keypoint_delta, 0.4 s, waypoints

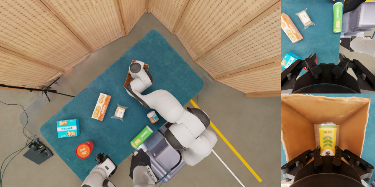R -22 1111 192, 3 100 1, 96 -2 -29, 46. L -211 893 -395, 3 100 -2, 67 -3 -74, 85. Camera 1191, 0 100 5, 100 0 0

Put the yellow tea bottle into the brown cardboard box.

R496517506477500505515501492
